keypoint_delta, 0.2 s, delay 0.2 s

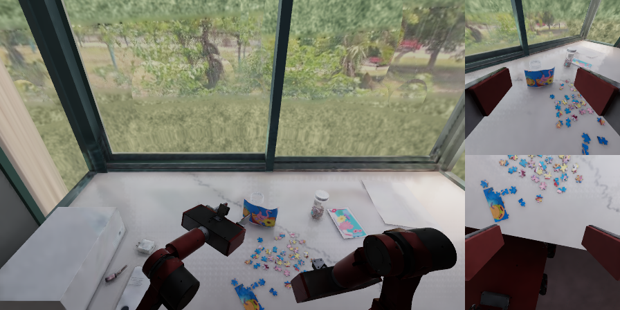R 206 572 289, -6 95 30, 98 0 19, 92. L 8 511 487, 56 31 77, 81 0 -59, 78. Base. Camera 722, 0 52 85, 100 0 0

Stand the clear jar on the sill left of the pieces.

R500500500500500500500500500 L500500500496500503503500498 B517498501
